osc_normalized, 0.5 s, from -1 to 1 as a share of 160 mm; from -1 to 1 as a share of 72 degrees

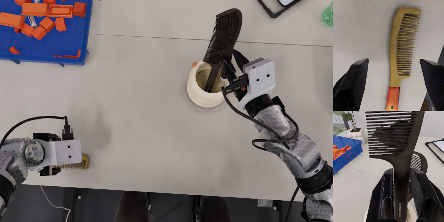R 393 -51 204, 84 49 -22, 49 -87 -6, 19. L 167 304 52, 6 -8 -99, -98 -18 -5, 59. Camera 142 47 835, 20 2 -98, 11 -99 0

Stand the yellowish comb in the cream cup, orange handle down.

[-0.001, -0.013, -0.007, -0.003, 0.003, 0.004, 1.00, -0.024, 0.050, -0.013, 0.016, 0.007, -0.023, -0.43]
